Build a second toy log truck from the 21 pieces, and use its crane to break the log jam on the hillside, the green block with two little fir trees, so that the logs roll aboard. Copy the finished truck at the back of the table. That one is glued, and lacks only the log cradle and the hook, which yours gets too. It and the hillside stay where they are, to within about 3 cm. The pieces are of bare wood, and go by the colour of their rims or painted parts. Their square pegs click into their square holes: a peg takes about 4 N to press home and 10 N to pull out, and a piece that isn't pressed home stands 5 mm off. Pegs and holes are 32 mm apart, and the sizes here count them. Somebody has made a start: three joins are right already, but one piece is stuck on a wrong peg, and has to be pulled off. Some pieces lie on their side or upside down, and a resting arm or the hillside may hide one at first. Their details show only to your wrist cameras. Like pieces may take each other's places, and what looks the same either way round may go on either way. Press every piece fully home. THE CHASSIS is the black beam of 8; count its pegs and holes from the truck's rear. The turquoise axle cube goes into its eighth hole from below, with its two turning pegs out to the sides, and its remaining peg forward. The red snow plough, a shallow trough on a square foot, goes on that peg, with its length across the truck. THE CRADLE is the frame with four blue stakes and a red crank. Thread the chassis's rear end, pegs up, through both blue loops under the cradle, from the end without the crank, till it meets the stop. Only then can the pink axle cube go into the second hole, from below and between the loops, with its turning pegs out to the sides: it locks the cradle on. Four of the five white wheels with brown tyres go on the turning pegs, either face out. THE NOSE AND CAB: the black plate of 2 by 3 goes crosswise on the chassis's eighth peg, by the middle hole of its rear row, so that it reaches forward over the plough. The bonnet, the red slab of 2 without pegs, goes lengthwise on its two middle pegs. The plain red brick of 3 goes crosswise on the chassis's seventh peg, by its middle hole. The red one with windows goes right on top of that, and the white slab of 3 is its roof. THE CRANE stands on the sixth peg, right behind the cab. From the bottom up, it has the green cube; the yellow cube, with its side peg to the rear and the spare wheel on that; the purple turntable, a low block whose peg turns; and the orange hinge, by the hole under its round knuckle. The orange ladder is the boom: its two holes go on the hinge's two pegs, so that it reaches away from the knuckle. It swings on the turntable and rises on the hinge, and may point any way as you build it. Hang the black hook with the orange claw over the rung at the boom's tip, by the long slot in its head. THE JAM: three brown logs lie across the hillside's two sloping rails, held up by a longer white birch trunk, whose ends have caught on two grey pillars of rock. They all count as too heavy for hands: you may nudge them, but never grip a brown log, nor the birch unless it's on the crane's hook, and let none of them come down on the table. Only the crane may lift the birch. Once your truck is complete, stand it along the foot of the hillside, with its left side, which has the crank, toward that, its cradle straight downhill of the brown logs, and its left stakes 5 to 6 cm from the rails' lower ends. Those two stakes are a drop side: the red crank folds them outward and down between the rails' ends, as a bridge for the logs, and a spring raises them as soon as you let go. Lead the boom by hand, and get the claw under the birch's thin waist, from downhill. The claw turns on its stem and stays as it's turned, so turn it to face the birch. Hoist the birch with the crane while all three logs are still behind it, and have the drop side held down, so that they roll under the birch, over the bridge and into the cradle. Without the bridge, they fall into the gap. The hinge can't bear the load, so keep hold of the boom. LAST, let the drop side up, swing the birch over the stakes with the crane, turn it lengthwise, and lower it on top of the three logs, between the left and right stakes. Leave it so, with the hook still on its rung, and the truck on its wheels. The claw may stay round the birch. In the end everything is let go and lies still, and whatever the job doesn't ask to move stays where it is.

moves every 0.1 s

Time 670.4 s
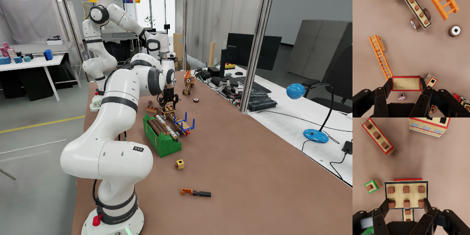C533 R487665526501600500589500546077e462568411 L480636607505600505569500427063e369518595

R500502501
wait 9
R500504500
R500507499
R500509499
R500511498
R500512497
